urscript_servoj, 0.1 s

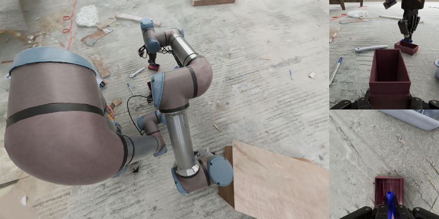R joints 108 -37 52 -105 -91 -56, 738 133 51, 0 -1 -100, -96 27 0, 10. L joints 25 -75 149 -166 -32 93, 460 104 60, 76 35 -54, 41 -91 0, 54. Camera 79 -3 754, 34 4 -94, 5 -100 -2
servoj([1.8806, -0.6398, 0.9128, -1.8311, -1.5797, -0.9780]) # right
rq_move(225) # right
servoj([0.4386, -1.3034, 2.6024, -2.8984, -0.5629, 1.6174]) # left
rq_move(99) # left

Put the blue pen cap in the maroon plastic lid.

servoj([1.8805, -0.6309, 0.9222, -1.8484, -1.5792, -0.9768]) # right
rq_move(255) # right
rq_move(215) # left
